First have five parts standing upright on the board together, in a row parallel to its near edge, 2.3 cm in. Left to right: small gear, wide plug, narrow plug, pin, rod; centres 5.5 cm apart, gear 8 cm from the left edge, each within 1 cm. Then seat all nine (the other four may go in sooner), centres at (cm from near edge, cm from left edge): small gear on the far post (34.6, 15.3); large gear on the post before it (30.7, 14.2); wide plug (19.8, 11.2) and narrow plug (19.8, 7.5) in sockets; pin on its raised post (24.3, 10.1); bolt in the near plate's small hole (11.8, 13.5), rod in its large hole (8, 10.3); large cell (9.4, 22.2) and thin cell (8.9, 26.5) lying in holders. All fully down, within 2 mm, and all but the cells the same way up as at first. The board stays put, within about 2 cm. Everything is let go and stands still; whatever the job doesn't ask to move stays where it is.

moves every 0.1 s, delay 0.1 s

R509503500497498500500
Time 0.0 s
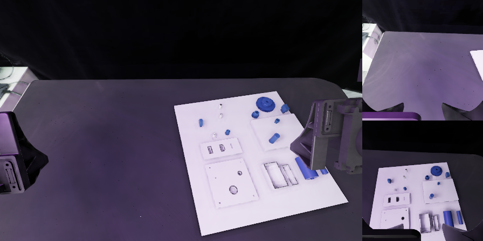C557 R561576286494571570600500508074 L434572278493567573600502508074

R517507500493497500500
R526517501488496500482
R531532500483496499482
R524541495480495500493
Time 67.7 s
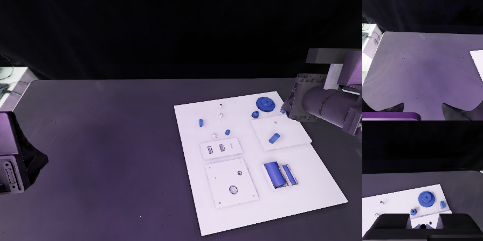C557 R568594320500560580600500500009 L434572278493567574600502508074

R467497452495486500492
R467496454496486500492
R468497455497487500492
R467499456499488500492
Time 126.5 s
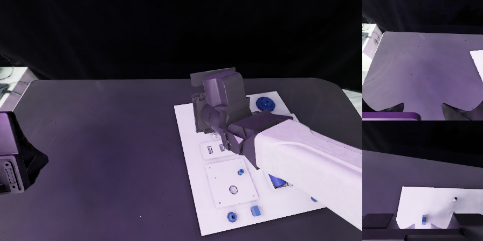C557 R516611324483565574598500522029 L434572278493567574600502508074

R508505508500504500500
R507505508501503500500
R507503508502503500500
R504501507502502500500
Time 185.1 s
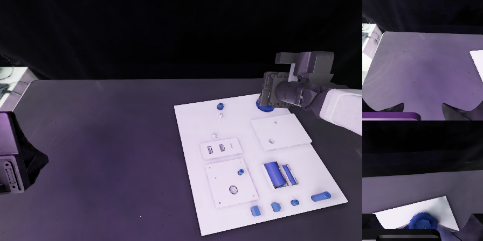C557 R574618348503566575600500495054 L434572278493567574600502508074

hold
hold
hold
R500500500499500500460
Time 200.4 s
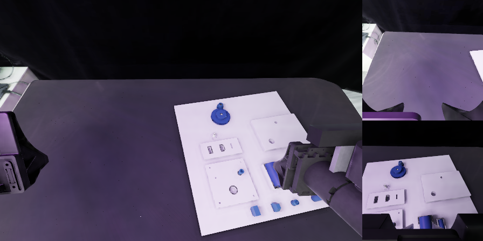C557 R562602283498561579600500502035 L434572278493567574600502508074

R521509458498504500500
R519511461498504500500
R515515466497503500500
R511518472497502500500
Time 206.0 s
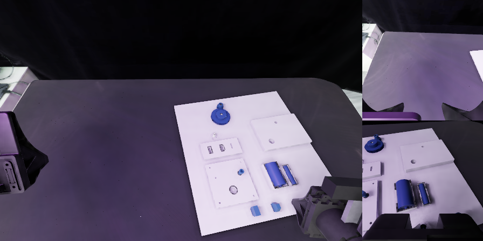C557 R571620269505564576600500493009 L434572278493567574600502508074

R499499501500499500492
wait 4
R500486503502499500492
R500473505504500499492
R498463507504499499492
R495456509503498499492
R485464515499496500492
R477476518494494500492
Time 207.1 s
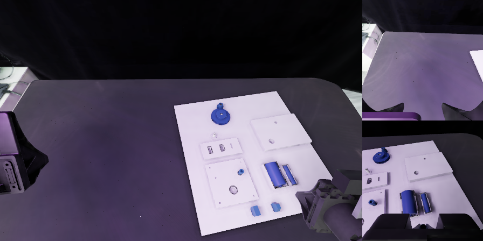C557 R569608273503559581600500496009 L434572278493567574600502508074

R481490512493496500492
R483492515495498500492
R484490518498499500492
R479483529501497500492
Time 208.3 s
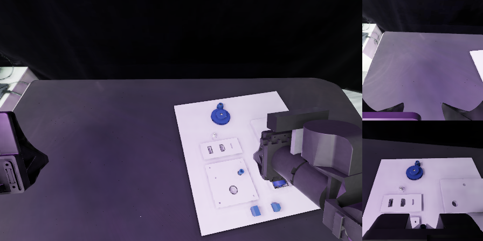C557 R545606295486565575598500518009 L434572278493567574600502508074

R466488541505490501492
R466488539505490501492
R466490538505490501492
R466493538505490501492
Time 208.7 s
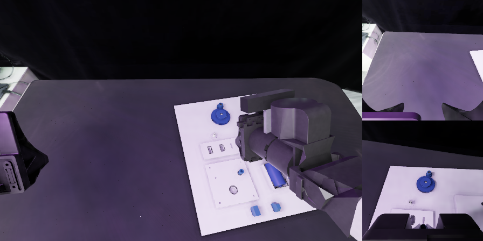C557 R536606306480565574597500526009 L434572278493567574600502508074

R469493534505490501492
R472496530504491501492
R476496526504492501492
R479496523504493501492
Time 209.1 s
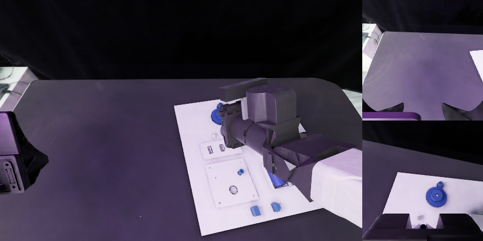C557 R528608314475564573595500533009 L434572278493567574600502508074

R485499515503495501492
R491501508502496501492
R494501505502497501492
R495502504502497501492
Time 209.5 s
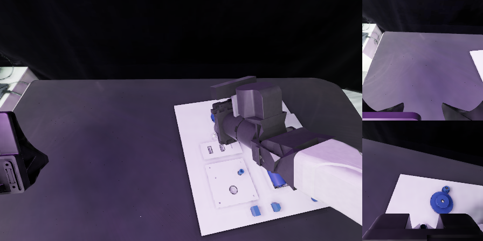C557 R526610316473564572594500535009 L434572278493567574600502508074

R496505502
R497509499499497500492
R498511497
R501512497498500499492
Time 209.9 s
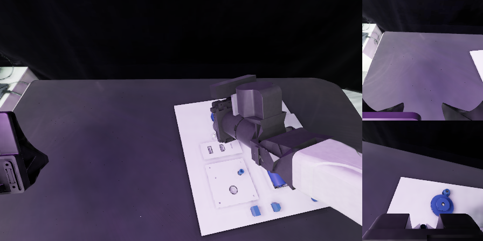C557 R525610317472562573594500535009 L434572278493567574600502508074

R503510498498503500492
R503508498
R502507498
R502507498
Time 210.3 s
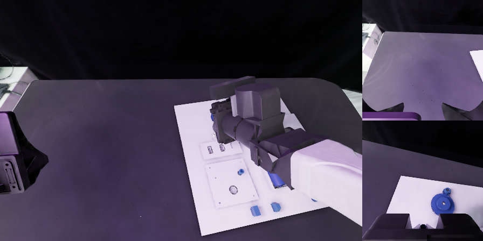C557 R525611317472563573594500535009 L434572278493567574600502508074

R502507498
R502507498
R502507498
R502507498
R502505499
R501503500
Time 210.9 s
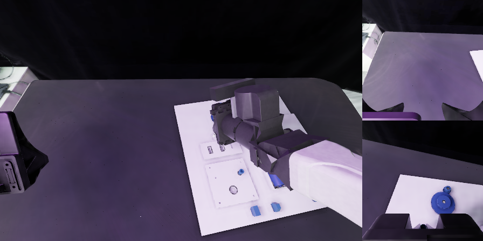C557 R525613316473564572594501534009 L434572278493567574600502508074

hold
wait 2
R502503500500499497492
R503506500500497495492
R502508499500497496492
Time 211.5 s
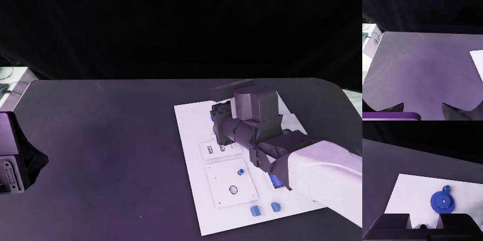C557 R526613317474564572594501534009 L434572278493567574600502508074

R502509499499497496492
R501509499499498497492
R501508499499498497492
R501505501500498497492
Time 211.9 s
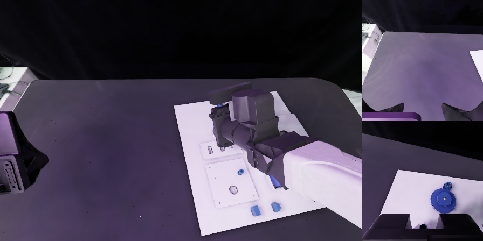C557 R526616316474565571594500534009 L434572278493567574600502508074

R501505500500498497492
R501506500499498498492
R501507500499498498492
R501507499499498497492
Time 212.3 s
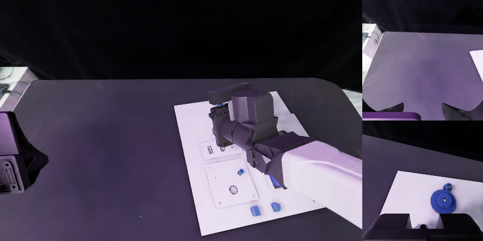C557 R526616317474565572594499534009 L434572278493567574600502508074

R501508498498498497492
R502508497498498497492
R502508497498498497492
R502508497498498497492
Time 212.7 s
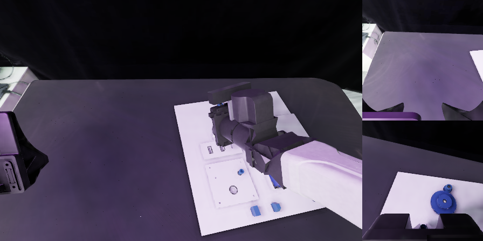C557 R526616318474564572594499534009 L434572278493567574600502508074

R502508496497498497492
R502508496497498497492
R502508496497498497492
R502508496497498497492
R502508496497498497492
R502508496497498497492
R502508496497498497492
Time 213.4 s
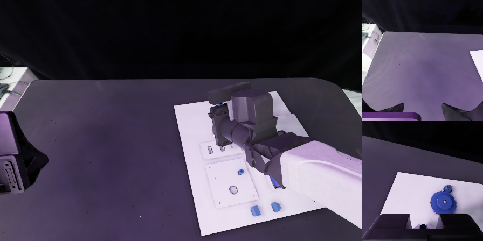C557 R526616318474564573594499535009 L434572278493567574600502508074

R502507496497498498492
R502507496497499498492
R502507496497499498492
R500485498499499500492
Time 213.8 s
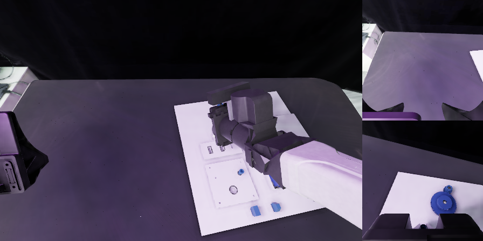C557 R526616318474564573593498536009 L434572278493567574600502508074

R500464500502500501492
R499453499504501503492
R499443498506502506492
R498452501507502506492
R497465503506502505492
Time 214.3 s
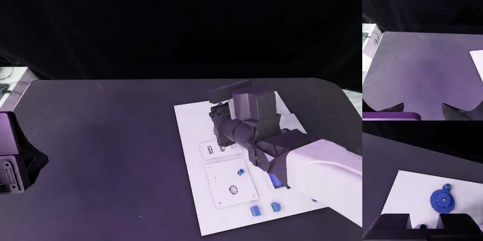C557 R526611316474564572593498536009 L434572278493567574600502508074

R497481503504502504492
R498488503503502504492
R498491503502502504492
R498493503502502503492
R498496502502502503492
R498499502502502503492
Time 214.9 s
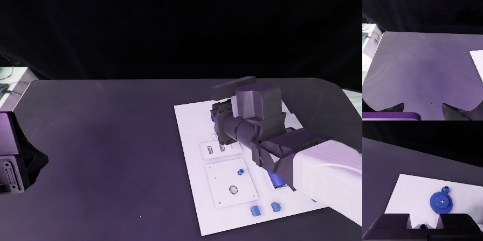C557 R526611316474564572594498535009 L434572278493567574600502508074

R498501502501502503492
R498499503502502503492
R498495504503502503492
R497491504504502504492
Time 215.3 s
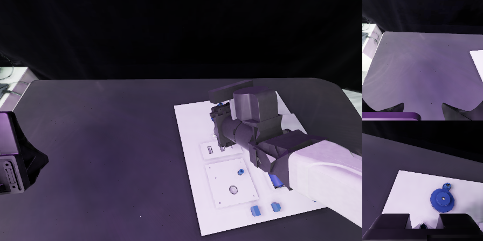C557 R526614315475566571594499535009 L434572278493567574600502508074

R497490505504502504492
R497490505504502504492
R497489505504501504492
R497490504504501503492
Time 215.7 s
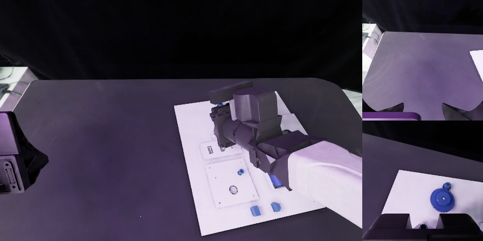C557 R526614315474566571594499535009 L434572278493567574600502508074

R498490504504501503492
R498490504504501503492
R497490504504501503492
R497489505504501503492
R497489505504501503492
R497489505504501503492
R497489505504501503492
R497488507503500502492
R497487508502499500492
R498490507
R497491508501499499492
R497491507
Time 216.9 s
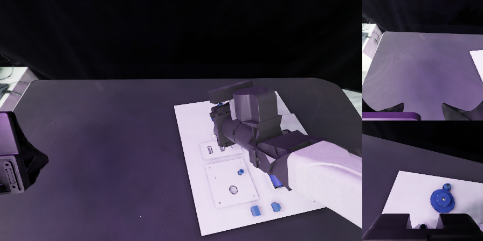C557 R526614316474565571594499535009 L434572278493567574600502508074

R498491506
R498492504
R498495502501501501492
R498495502
R498495502
R498495502
R498495502
R499495502
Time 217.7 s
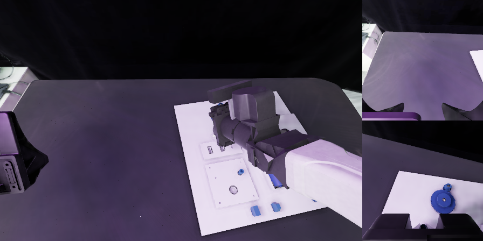C557 R526614316474565571594499535009 L434572278493567574600502508074

R499496502
R500496502
R500496502
R500495502
R499496502
R499495502
R500495502
R500496502
R500495503
R500498502
R500501502500500500492
R500504501499500500492
R500506501
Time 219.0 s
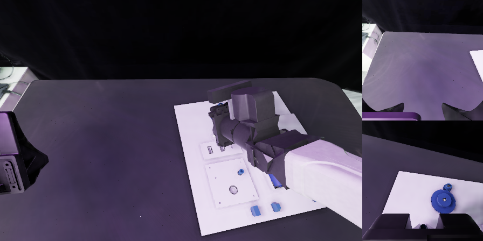C557 R526615316475566571594499535009 L434572278493567574600502508074

R500507501498500500492
R500507501
R500505502
R500506502
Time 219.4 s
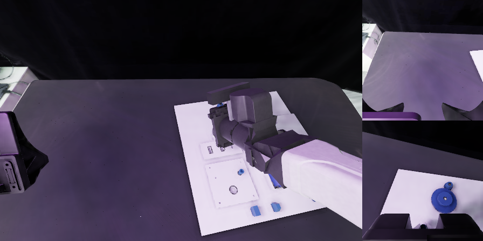C557 R526616316475566571594499535009 L434572278493567574600502508074

R500506502
R500505503
R500505502
R500505502
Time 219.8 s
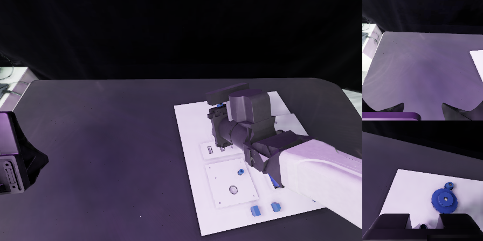C557 R526617317475566571594499534009 L434572278493567574600502508074

R500505502
R500505502
R500505502
R500505502
R500505502
R499505501
R499505501
R499505502
R500505502
R500505502
R499505502
R499505501
R499505501
R499499502500499500492
R499494503501499501492
R499494503501499501517
R499495503501499501517
R498495503501499501516
R498493503
R498490503
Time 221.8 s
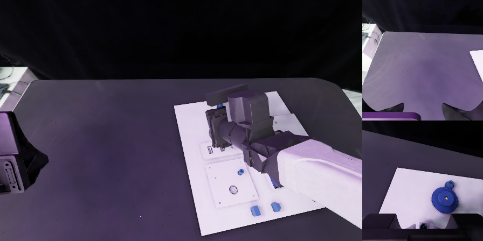C557 R526618316475567570594499534025 L434572278493567574600502508074

R499490503
R499490503
R498490503
R497471505505499502500
R497451507507499502500
R498445506507499503500
R498442504506499503500
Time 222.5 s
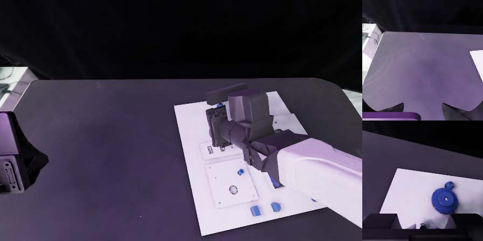C557 R525615318475566571594499534025 L434572278493567574600502508074

R510453490504501502500
R521468476500503500500
R521480474498503500500
R527487465498504500500
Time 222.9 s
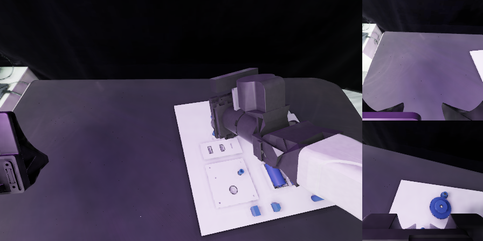C557 R526604316474562574594499534025 L434572278493567574600502508074

R530490460500504500500
R527490462501504501500
R525488464501504501500
R524489465501504501500
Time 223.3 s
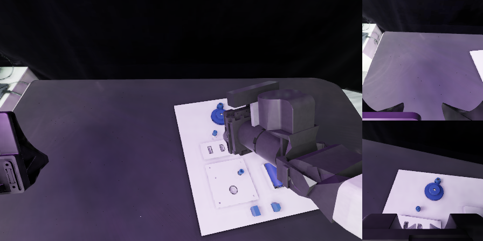C557 R533604306477563574595499531025 L434572278493567574600502508074

R527495458499504500500
R524497464499504500500
R523498463
R522499459499501500500
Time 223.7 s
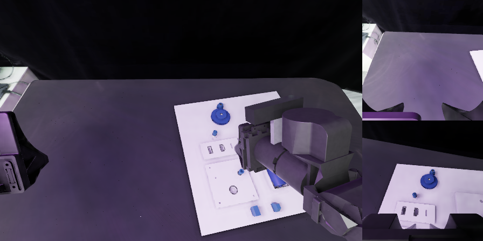C557 R539603296478563575596500528025 L434572278493567574600502508074

R523500456
R524500454
R525502454499501500500
R524505453
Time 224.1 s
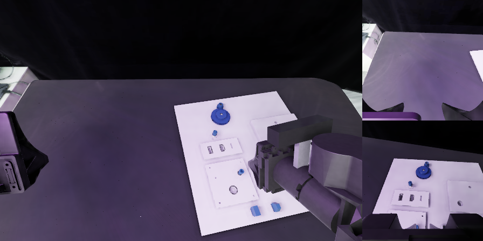C557 R546602285481561577597500524025 L434572278493567574600502508074

R523508452498500499500
R522510453497500499500
R519512455497500499500
R517514460496499499500
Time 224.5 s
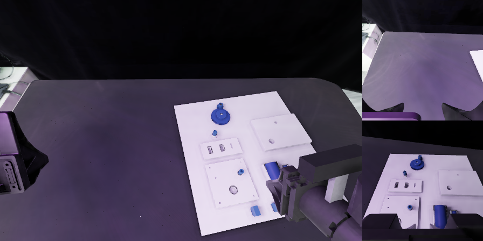C557 R553603274484560579598499520025 L434572278493567574600502508074

R513516465496498499500
R510517469495498499500
R507515473496498500500
R504516481496497500500
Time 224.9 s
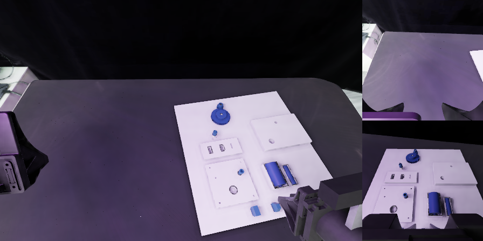C557 R557605267486560579598499519025 L434572278493567574600502508074

R501516486496497500500
R499517490495497500500
R499517492496497500500
R499516494497497500500
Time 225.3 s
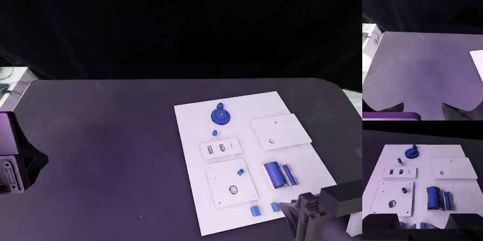C557 R558608266486562577598500518025 L434572278493567574600502508074

R499514496498497500500
R499508498
R499503499502497500500
R499500500503499500500
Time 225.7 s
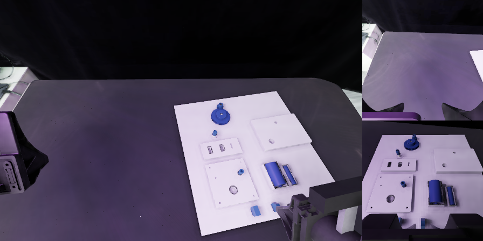C557 R558612265486566574598501519025 L434572278493567574600502508074

hold
hold
R500501498
R500501498
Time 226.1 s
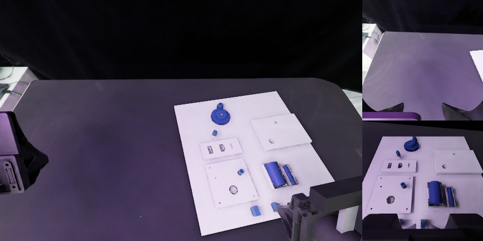C557 R558612265486566574598500519025 L434572278493567574600502508074

R500500498
hold
hold
hold
hold
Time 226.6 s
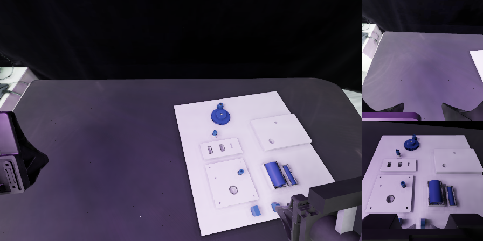C557 R558612265486566574598500519025 L434572278493567574600502508074

hold
hold
hold
hold
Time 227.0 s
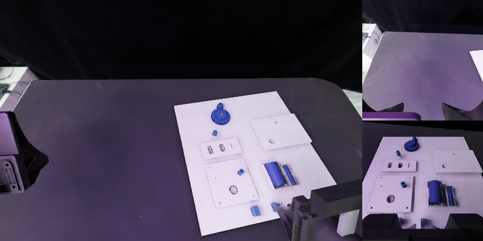C557 R558612264485565575598500519025 L434572278493567574600502508074

hold
R501503502500501500500
R504506503499502500500
R504509504
R503510505
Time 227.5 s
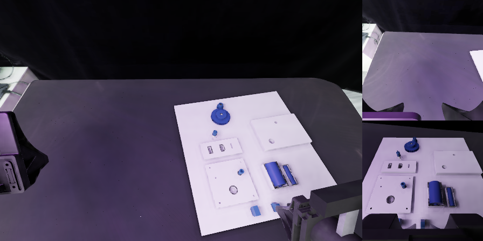C557 R558612265486564576598500519025 L434572278493567574600502508074

R503510505
R502510505
R502507504
R502506504
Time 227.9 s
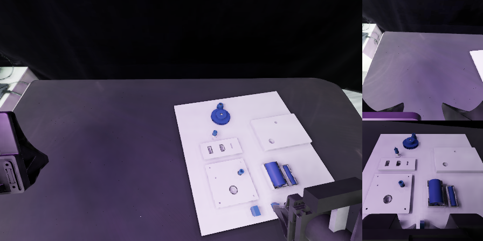C557 R558616266486565575598500519025 L434572278493567574600502508074

R503507503
R500506502498501500500
R497505500498499500500
R498503500
